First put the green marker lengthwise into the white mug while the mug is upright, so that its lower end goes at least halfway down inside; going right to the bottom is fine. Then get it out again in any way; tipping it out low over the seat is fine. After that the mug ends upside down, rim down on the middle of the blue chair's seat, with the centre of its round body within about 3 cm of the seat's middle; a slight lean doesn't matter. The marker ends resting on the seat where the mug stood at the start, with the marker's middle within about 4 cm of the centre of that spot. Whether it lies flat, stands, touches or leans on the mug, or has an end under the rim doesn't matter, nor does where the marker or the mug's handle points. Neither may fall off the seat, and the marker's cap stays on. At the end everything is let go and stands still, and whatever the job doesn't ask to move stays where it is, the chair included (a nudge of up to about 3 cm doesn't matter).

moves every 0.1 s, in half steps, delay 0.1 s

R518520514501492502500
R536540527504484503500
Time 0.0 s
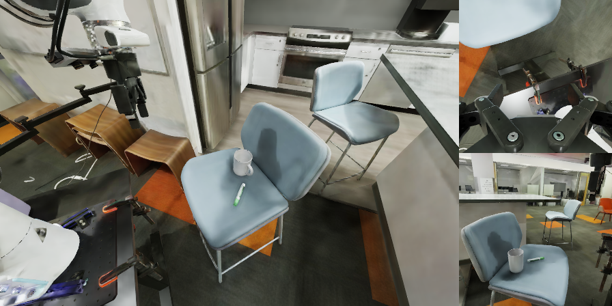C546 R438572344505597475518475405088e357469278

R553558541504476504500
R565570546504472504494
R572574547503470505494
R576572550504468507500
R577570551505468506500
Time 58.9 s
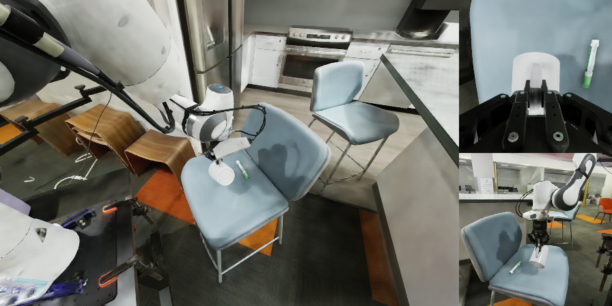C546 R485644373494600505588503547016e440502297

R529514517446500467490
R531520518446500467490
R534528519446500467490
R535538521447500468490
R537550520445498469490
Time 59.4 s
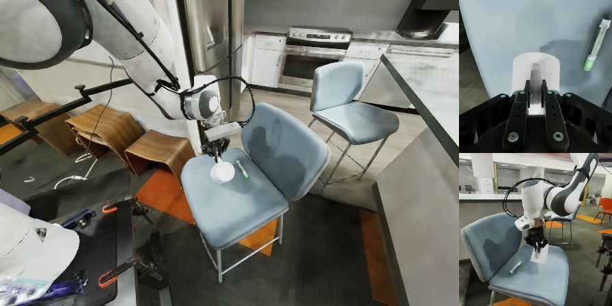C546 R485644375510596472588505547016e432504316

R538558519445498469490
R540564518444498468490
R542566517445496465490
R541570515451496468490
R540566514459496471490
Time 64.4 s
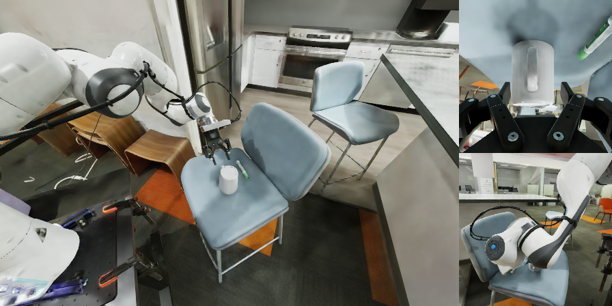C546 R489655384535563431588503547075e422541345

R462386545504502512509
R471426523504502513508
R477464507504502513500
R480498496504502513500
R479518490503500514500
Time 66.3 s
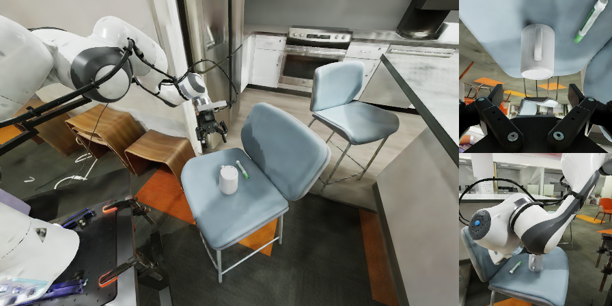C546 R484638391533564430588506546088e419533346

R498504505
R498504505
R498504505
R498504505
R500504504
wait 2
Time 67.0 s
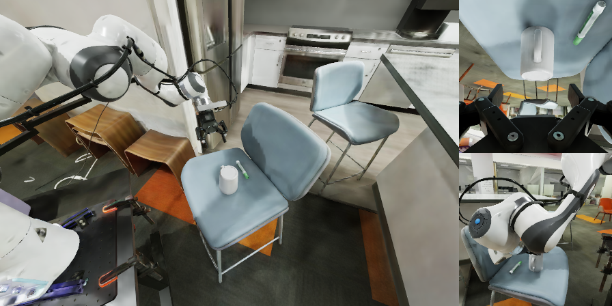C546 R483639391532565431588506547088e419533345

hold
hold
hold
hold
hold
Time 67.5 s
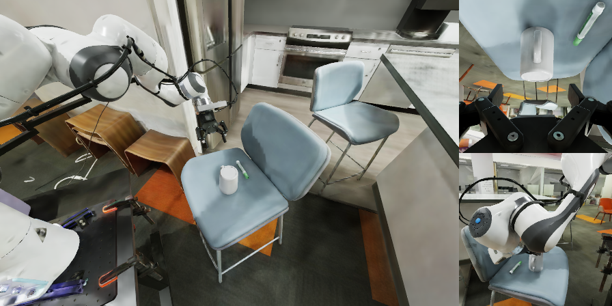C546 R484639391532565432588506547088e419532345

hold
hold
hold
hold
hold
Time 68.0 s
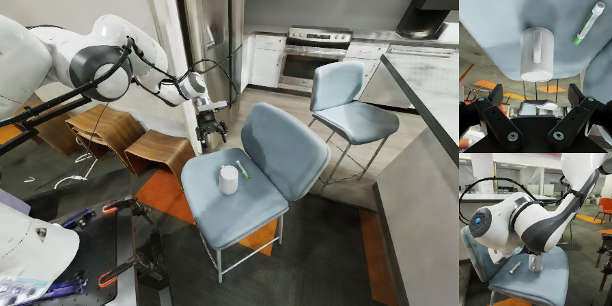C546 R484639391532566432588506547088e419532345

hold
hold
hold
hold
hold
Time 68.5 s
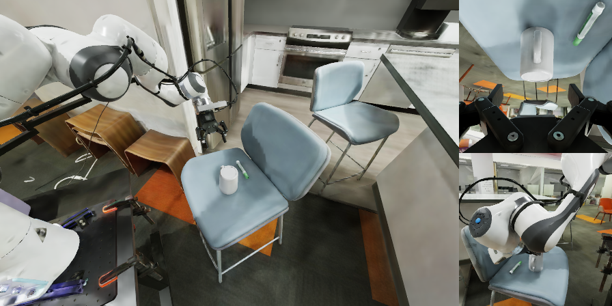C546 R484639391532566432588506547088e419532345

done
